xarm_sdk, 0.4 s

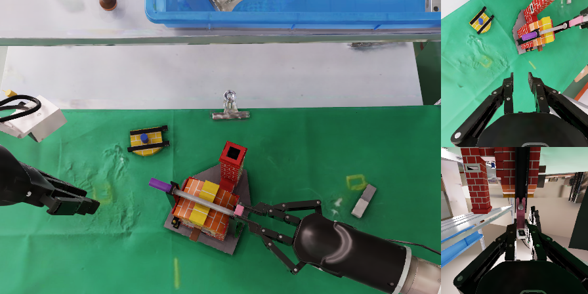R 395 -23 168, 35 93 -9, -94 35 0, 16. L 402 216 200, 1 -45 -90, -57 -74 36, 29. Camera 249 10 891, 33 1 -94, 2 -100 0
right.set_servo_cartesian([395.2, -23.4, 168.4, -179.7, 84.9, -110.3])
right.set_gripper_position(135)
left.set_servo_cartesian([401.8, 215.8, 199.7, 158.0, -15.1, -31.3])
left.set_gripper_position(250)

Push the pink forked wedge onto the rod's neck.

right.set_servo_cartesian([394.4, -22.9, 163.8, -179.6, 84.9, -110.2])
right.set_gripper_position(78)
left.set_servo_cartesian([401.9, 215.8, 199.7, 158.1, -15.1, -31.4])
left.set_gripper_position(260)
